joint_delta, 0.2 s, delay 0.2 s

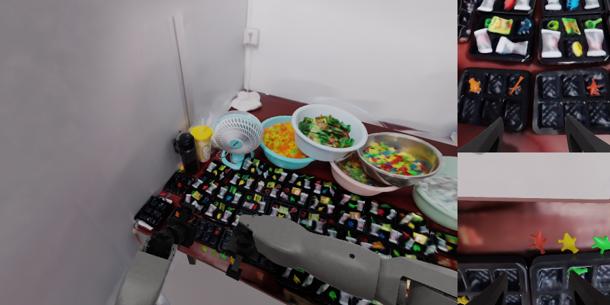R joints -40 -25 78 83 46 7 74, 475 3 52, 0 0 -100, 40 92 0, 54. L joints -5 16 -10 -95 0 41 15, 566 201 91, 66 -22 -72, -38 -92 -7, 55. Torso joints -170. Base. Camera 157 58 873, 72 0 -70, 0 -100 1

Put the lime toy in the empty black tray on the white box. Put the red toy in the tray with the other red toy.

R501501509489511508490482 L502508463505494505514496 B500500500
